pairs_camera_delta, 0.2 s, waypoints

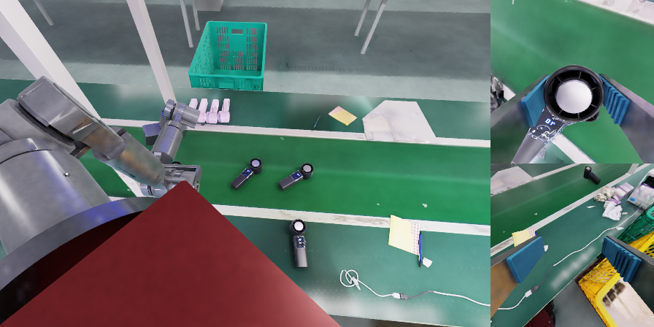R 660 339 547, 55 -4 84, 70 57 -43, 74. L -337 -77 956, -37 29 88, 86 -24 44, 54. Base. Head 43 56. Camera 881, -1 -57 -82

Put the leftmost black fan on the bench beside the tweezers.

R: position x=+0 y=+0 z=+0 | L: position x=+38 y=+15 z=-8 rotation rx=+2.0 ry=-1.1 rz=+0.6 grip=-13 | base forward=+0 left=+0 turn_left=+0.0 | head pan=-0.1 tilt=-0.1
